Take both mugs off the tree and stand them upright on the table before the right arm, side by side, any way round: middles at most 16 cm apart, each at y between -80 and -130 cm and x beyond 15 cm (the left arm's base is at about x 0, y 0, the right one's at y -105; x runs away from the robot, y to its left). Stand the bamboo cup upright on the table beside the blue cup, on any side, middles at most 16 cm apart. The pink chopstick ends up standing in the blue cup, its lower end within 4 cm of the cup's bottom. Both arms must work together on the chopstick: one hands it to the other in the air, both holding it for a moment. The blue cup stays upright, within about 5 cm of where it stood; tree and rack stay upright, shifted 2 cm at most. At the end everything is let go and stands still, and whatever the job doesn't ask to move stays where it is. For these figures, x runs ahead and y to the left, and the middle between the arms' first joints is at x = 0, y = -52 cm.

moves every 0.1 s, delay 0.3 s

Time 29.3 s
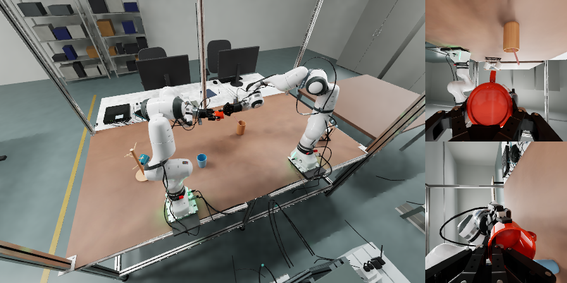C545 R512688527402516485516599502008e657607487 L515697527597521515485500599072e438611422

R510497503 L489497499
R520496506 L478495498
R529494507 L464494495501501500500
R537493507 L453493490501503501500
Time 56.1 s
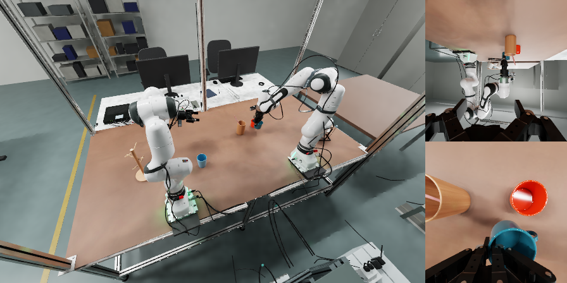C545 R606749554495600500582504557008e668604489 L475692516597521515485500599089e430607413

R523514497500498495493
R521512497500498495493
R519509496500499496493
R517507496500499496493
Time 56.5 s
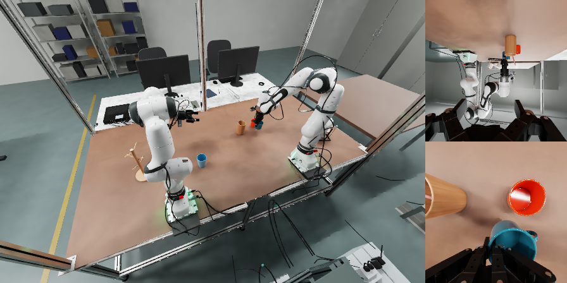C545 R608751554496600500581503558008e667604490 L475692516597521515485500599089e430607413

R516506495500499496493
R516506495500499496493
R516506495500499496493
R514506495500500497493
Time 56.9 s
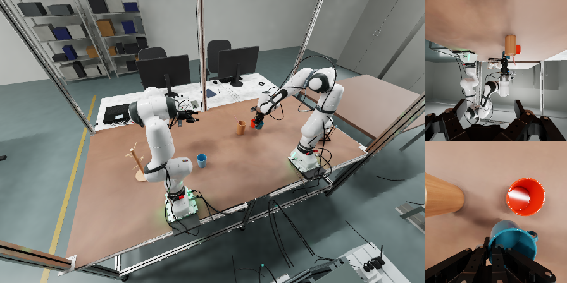C545 R608752555497600500581502559008e667605490 L475692516597521515485500599089e430607413

R510503496
R505501497
hold
R499498500
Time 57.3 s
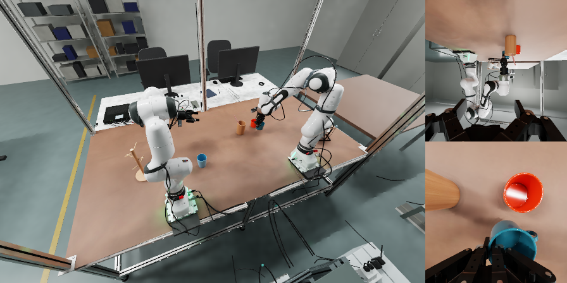C545 R612754554500600500581500559008e667605491 L475692516597521515485500599089e430607413

R499497500
R499498500
R500498500
R500498499
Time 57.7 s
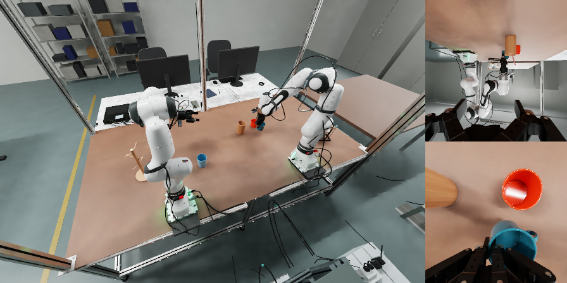C545 R612754554500600501581500559008e667605491 L475692516597521515485500599089e430607413

R500498499
R500498499
R500498499
R500498499
R500506499
R500514499
R500522499501500499493
R500530500
R498534500500500498493
R497537501
R497530502
R497522503
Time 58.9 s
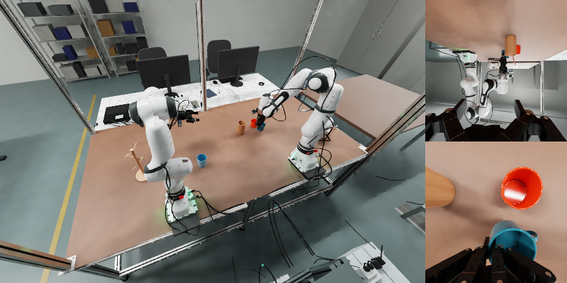C545 R613758553501600503581497559008e666606493 L475692516597521515485500599089e430607413

R496515504
R495510505
R495508506500500499538
R495508505500500499538
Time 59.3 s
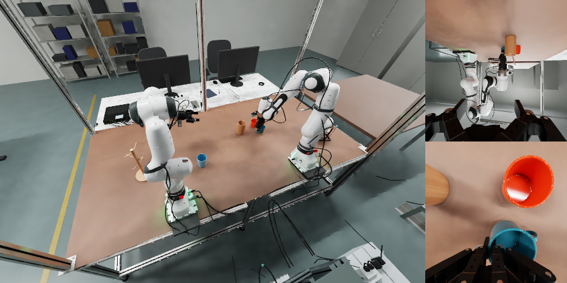C545 R614763552502600502581497559008e664607496 L475692516597521515485500599089e430607413

R495508504499500499538
R497508502499500499527
R499496501499500499515
R501483500
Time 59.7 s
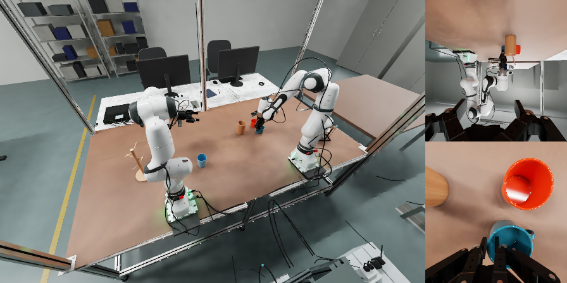C545 R613763553502600503581497559031e663608497 L475692516597521515485500599089e430607413

R500461499
R500441497
R490428494500498498505
R479422490500495497505
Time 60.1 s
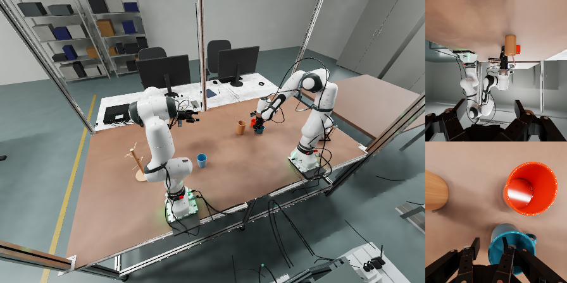C545 R612763555503600503581496559046e663608497 L475692516597521515485500599089e430607413

R468425487500493495505
R460432486500492494500
R457440487500492493500
R457446490500492492500
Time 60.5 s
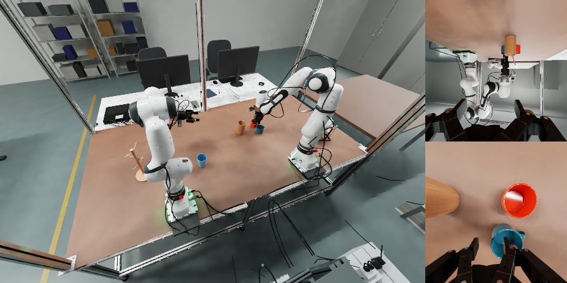C545 R607747557506600504579493561050e666605490 L475692516597521515485500599089e430607413

R462454494500493492500
R465462496500494493500
R467471498500494493500
R467478498500495493500
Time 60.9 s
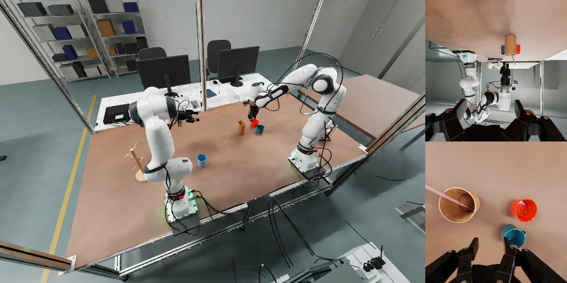C545 R592727554512599507572486568051e666604485 L475692516597520515485500599089e430607413

R466481498500495493500
R464482497499495494500
R463483497499494494500
R462483497499494494500
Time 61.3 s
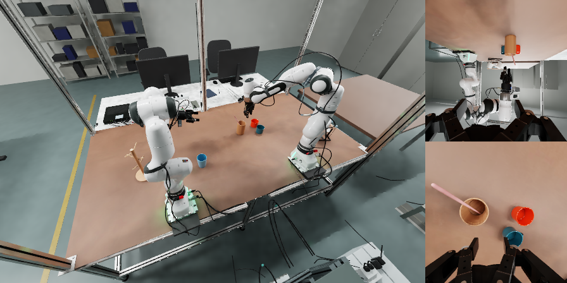C545 R582719554518598509568481571051e662605487 L475692516597520515485500599089e430607413

R461484497499494493500
R461485496499495493500
R459487496499495494500
R461489497499495494500
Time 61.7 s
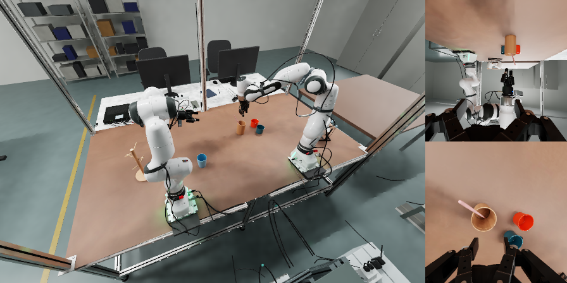C545 R571715554522597512563477575051e655609492 L475692516597520515485500599089e430607413

R471491497499496496500
R474492497499497496500
R478492497499497496500
R481491496498497496500
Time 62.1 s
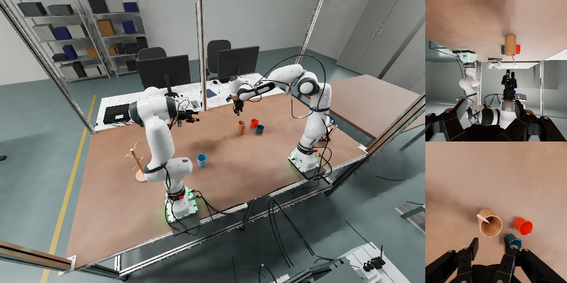C545 R561713554526596514558473577051e648614496 L475692516597520515485500599089e430607413

R482491495498497497500
R486492495498498498500
R489492495498498498500
R491491495498498498500
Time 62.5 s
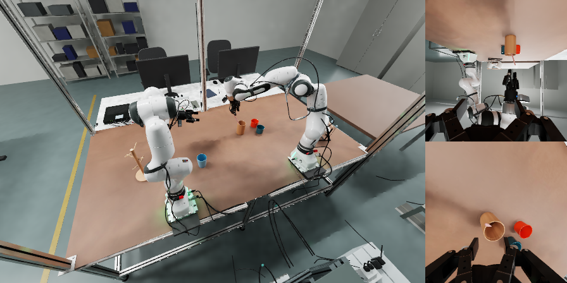C545 R554713555529595515555471578051e642619498 L475692516597520515485500599089e430607413

R491491495498498498500
R490491495498498498500
R491491495498497498500
R493492495498498498500
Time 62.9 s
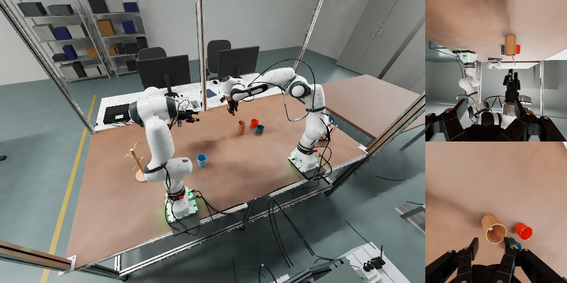C545 R551712555529594515555470578051e639621500 L475692516597520515485500599089e430607413

R496493495498498498500
R499493495498498499500
R500492495
R501492495
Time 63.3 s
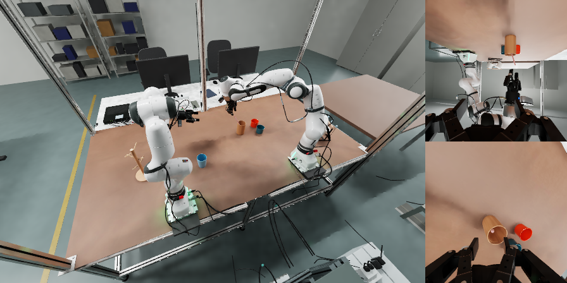C545 R549712555530594516554469579051e636623500 L475692516597520515485500599089e430607413

R501491495
R501492495
R502494496
R502497498
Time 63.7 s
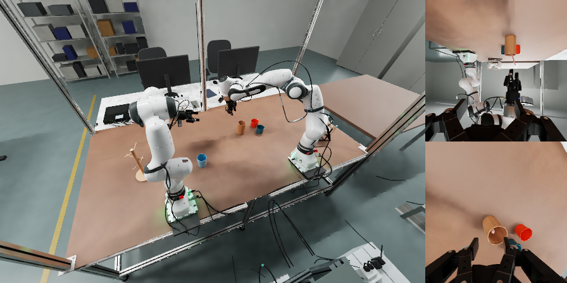C545 R548712554531594516554469579051e636624500 L475692516597520515485500599089e430607413

R503499500
R503500501
R502500500
R502500499
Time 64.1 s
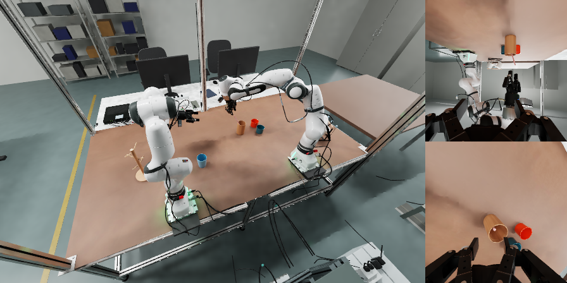C545 R548710553531594515552470580051e636624500 L475692516597520515485500599089e430607413

R501500498
R501500498
R501500498
R502500499
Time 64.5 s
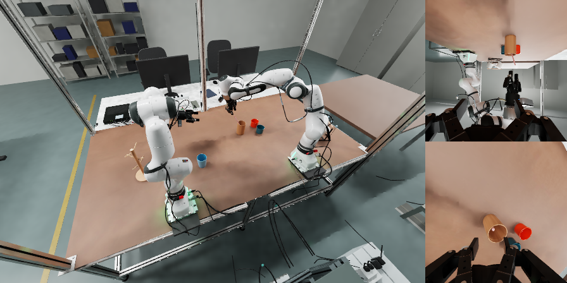C545 R549710554531594515552470580051e636624501 L475692516597520515485500599089e430607413

R502500499
R502500499
hold
hold
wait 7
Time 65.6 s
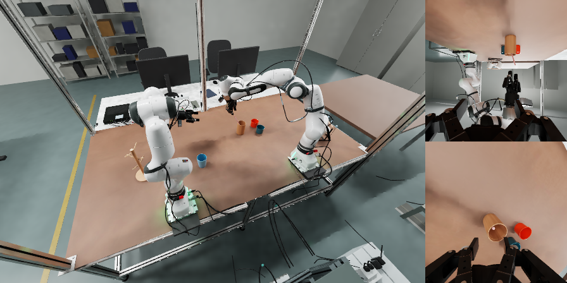C545 R549710553531594515552470580051e636623500 L475692516597520515485500599089e430607413

R501510502499501500500
R504518504498502499500
R507529507497502499500
R508537508496502500500
R507542507497502501500
R507545505497501501500
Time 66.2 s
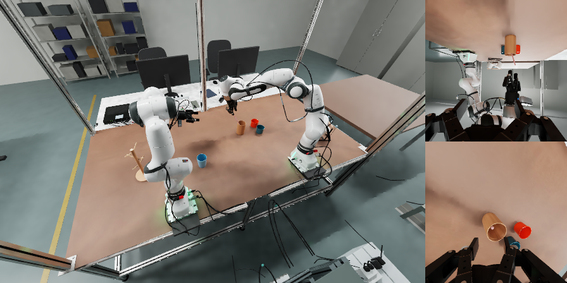C545 R551712554533593514552470580051e637623501 L475692516597520515485500599089e430607413

R505540502
R503534501
R499522500
R496513500
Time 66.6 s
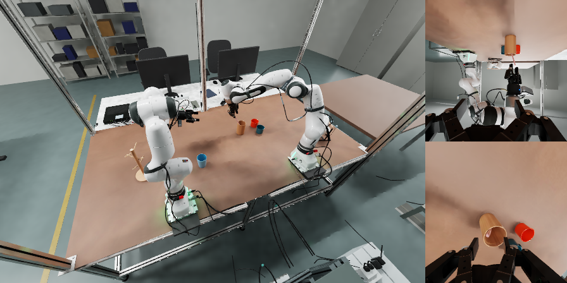C545 R556723557533594512552471580051e638624503 L475692516597520515485500599089e430607413

R493508500
R492506500
R493505500
R494505500
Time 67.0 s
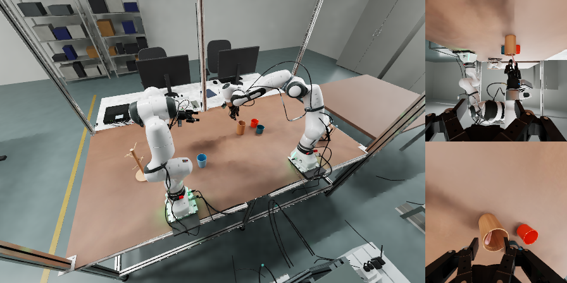C545 R557728557533594512552472580051e638624503 L475692516597520515485500599089e430607413

R495504500499501500460
R496502500499501500460
R496500500500501500460
R498499500500501500465
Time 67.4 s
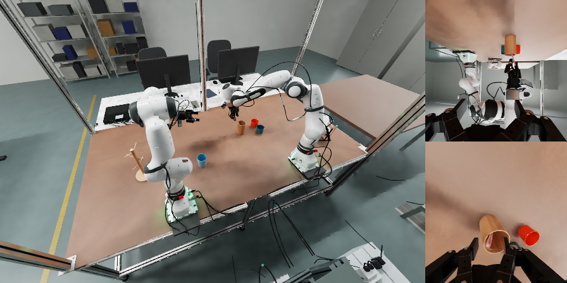C545 R556729557532594511553472580051e637625504 L475692516597520515485500599089e430607413

R500498499500500500480
R501498498500500499490
R499489499500500499492
R496479499500500499492
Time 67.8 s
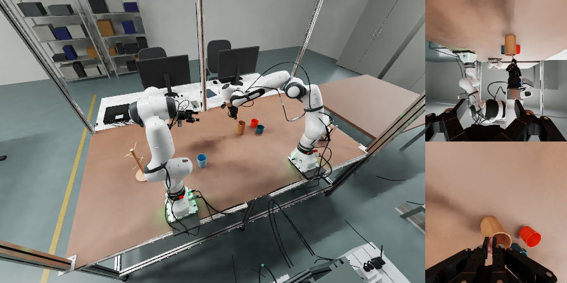C545 R555730557532594511554473580009e637625504 L475692516597520515485500599089e430607413

R491461500500500499492
R487447501
R484437502
R483433502
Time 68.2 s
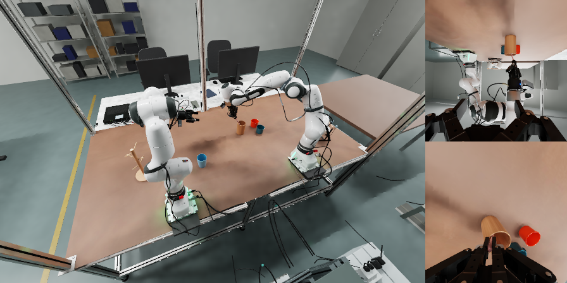C545 R554725557532594511554472579009e636626504 L475692516597520515485500599089e430607413

R483438503
R483445504
R485461504
R487473506
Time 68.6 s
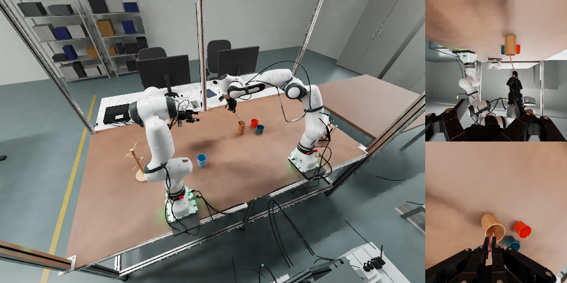C545 R549705557532594512555471579009e634626502 L475692516597520515485500599089e430607413

R492487507
R495495507
R499500507
R501500506
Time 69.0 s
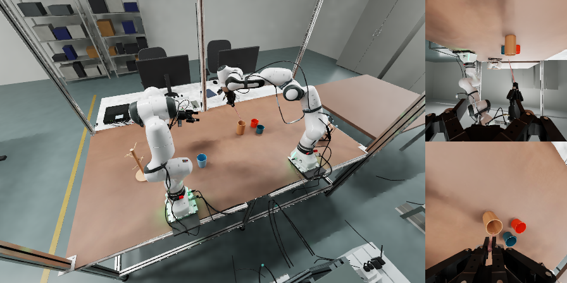C545 R545694556532594510555473579009e631629502 L475692516597520515485500599089e430607413

R502499506
R502498506
R502498505
R501499504
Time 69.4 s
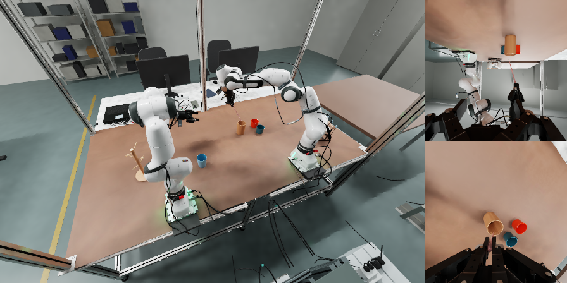C545 R544694556532594510555473579009e629631502 L475692516597520515485500599089e430607413

R501500503
R501500502
hold
hold
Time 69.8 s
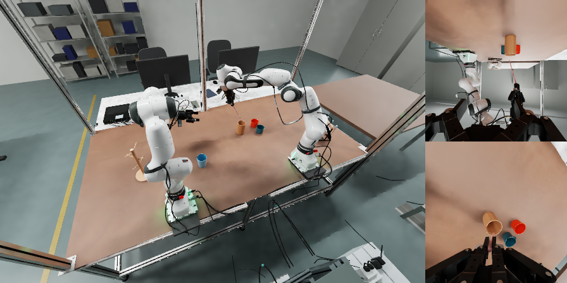C545 R545694557532594510554473580009e629631502 L475692516597520515485500599089e430607413

hold
hold
hold
hold
hold
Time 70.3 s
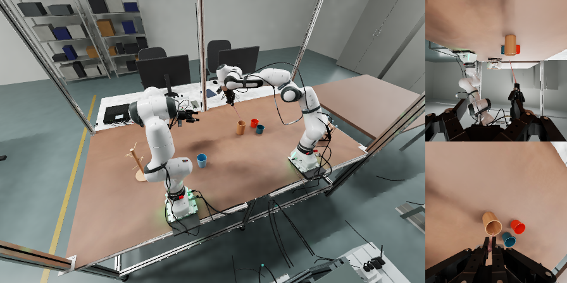C545 R545694558532594510554473580009e629632502 L475692516597520515485500599089e430607413

hold
R494500492500497505492 L508500501500500503461
R488499484499494509492 L516501502499501506461
R482499474499491514492 L526501502499501509463
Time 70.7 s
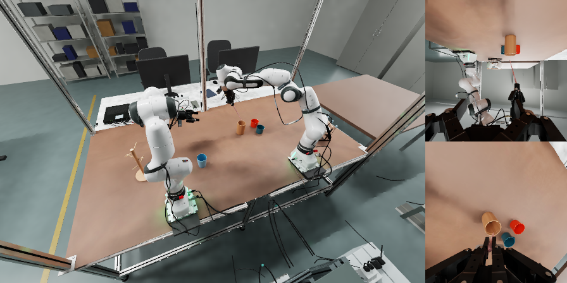C545 R545694558533594511554472580009e629631502 L475692516597520515485500599089e430607413

R483497465498489517492 L533500501498502511479
R486496459496488519492 L536498500497502512495
R491495457496488519492 L535496498497502512500
R493496457496489519492 L533496496497502513500
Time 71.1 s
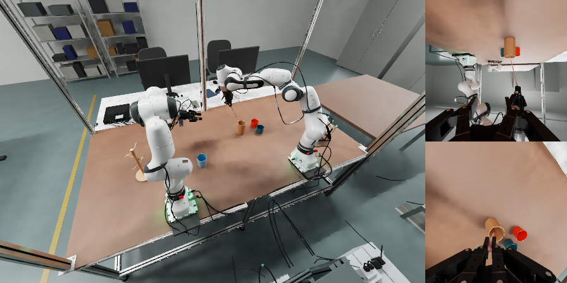C545 R537694555522597514549476584009e632628500 L481694518596526514486499599050e432607413

R494498457496489519492 L531498495497502514500
R493500457496489519492 L529499494497503515500
R493500458496489519492 L529500494497503515500
R493500459496490520492 L524499495497502513500
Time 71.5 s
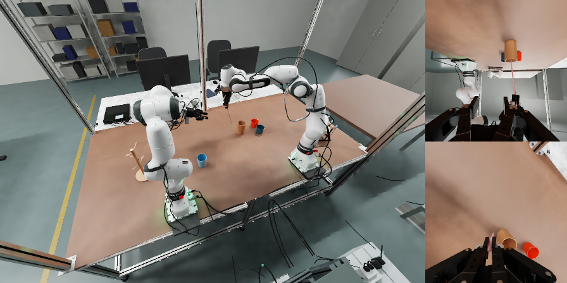C545 R530693546504599514542486590009e640619497 L492694520593534513487499599050e435606412

R494500462496491519492 L518499495498502511500
R501500471497494514492 L508499494498501509500
R503499476497495512492 L500499494498501507500
R502498478497496511492 L496499493498501505500
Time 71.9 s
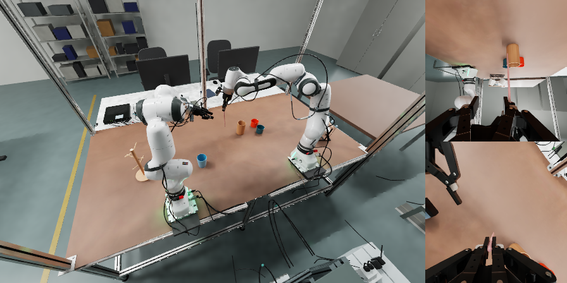C545 R521692533480598510529496596009e648612491 L503695521589545510489499599050e439605410

R501498480497496511492 L494499493499501504500
R502498483498498510492 L494499493499501504500
R505498487498499508492 L494499493499500504500
R506498488498500507492 L495498494499500503500
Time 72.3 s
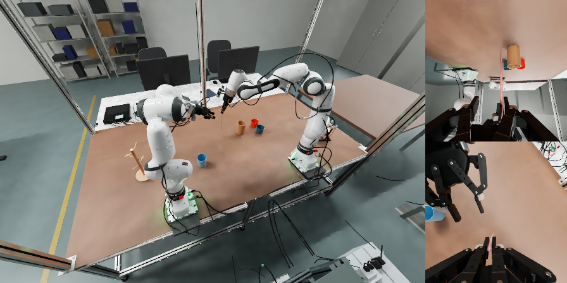C545 R518692527470595507521500598009e652609488 L505695521588547510490499599050e439605410

R507498489497500506492 L496497495
R506498489497500506492 L498499495
R506497490498500507492 L499501496
R506497491498500506492 L500503496
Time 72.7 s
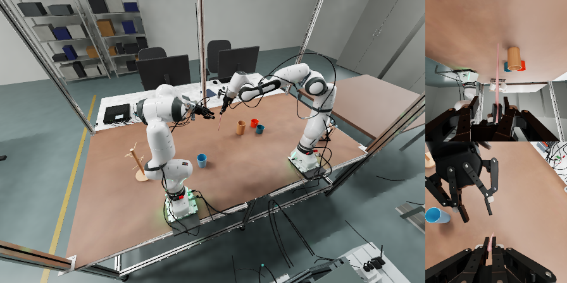C545 R516692524464593505518501598009e653609487 L503694520586550509490500600050e439605409

R508497493498501505492 L500503497
R510497495498502504492
R511497497498503503492
R511498498498503503492
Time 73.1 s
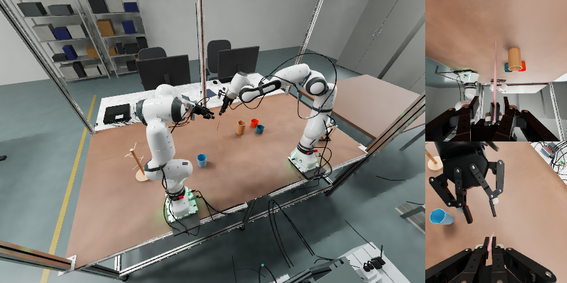C545 R514692522460592504514502599009e653608487 L503694519586550509490500600050e439604408

R511498498498503502492
R511497498498503502492
R511498498498503502492
R510500498
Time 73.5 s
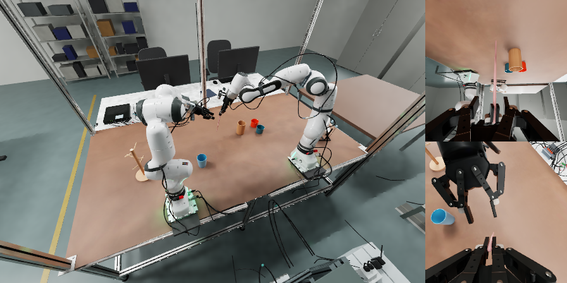C545 R514692521459591503514503599009e654608486 L503695519586550509490500599050e439604408

R507502498
R503503498
R499502499
R497501500
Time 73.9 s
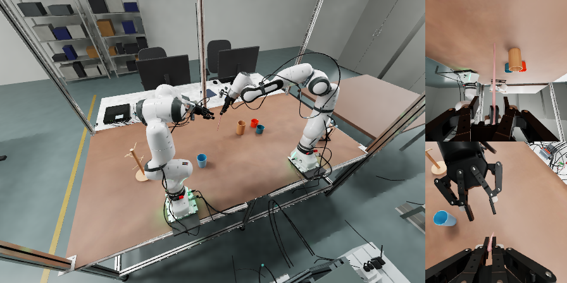C545 R517691521458591503517505598009e656607485 L503694519586550509490500599050e439604408

R496500501
R496500501
R496500501
R496500501
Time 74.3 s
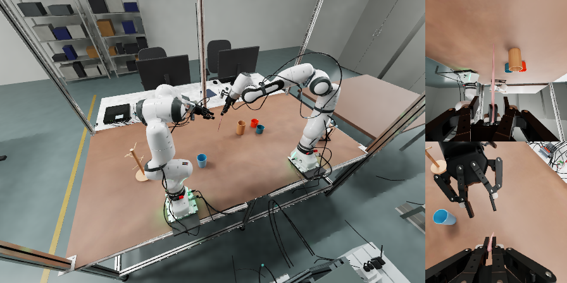C545 R518692521458591503517504598009e657606484 L503694519586550509490500600050e439604408

R496500501
R496500501
R496500501
R497501500
R497501500
R498502500
R498502500
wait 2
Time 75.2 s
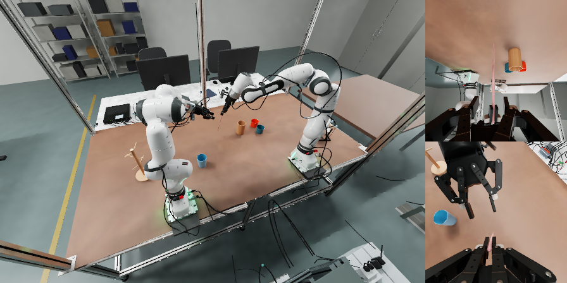C545 R517691521458590503517505598009e657606484 L503694519586550509490500600050e439604408

hold
hold
hold
L508504501
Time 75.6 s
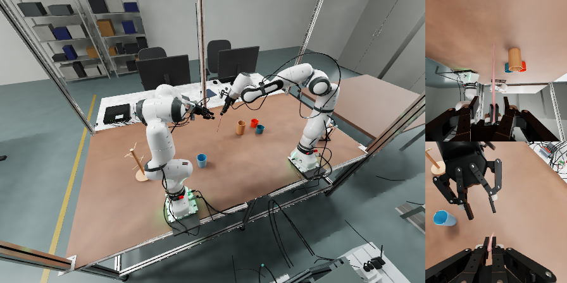C545 R517692521458590503517505598009e656607485 L503695519586550509490500600050e440604408

L516508502499500500500
L527514503
L535519505
L539522506
L539524507
L534521509
L529518510
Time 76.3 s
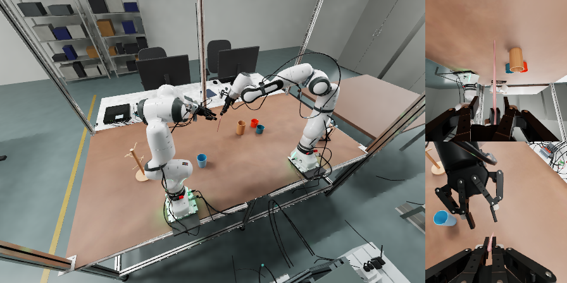C545 R517692521458590503517505598009e656607485 L511698518586551508490500600050e441605410

L520510511
L513505511
L508501511500499499460
L506500510500499499460
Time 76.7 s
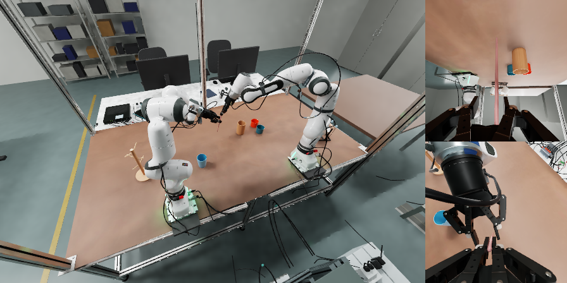C545 R517692521458590502517505598009e656607485 L518704518585551508490501600050e443606413

L506500509500499499460
L506500508499500499469
L506501504499500499484
R501499502 L506500501499501499492
